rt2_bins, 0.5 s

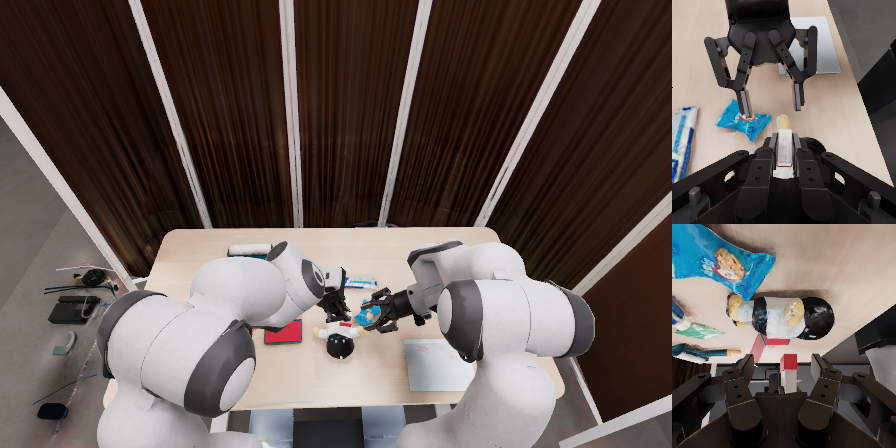R 413 -121 126, -5 83 -55, -100 -5 1, 60. L 404 -53 164, -9 -56 -82, -99 13 2, 14. Camera -105 19 1128, 67 -4 -74, -2 -100 3

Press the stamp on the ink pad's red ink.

0 128 153 128 128 128 128 76 128 128 128 128 128 128 255
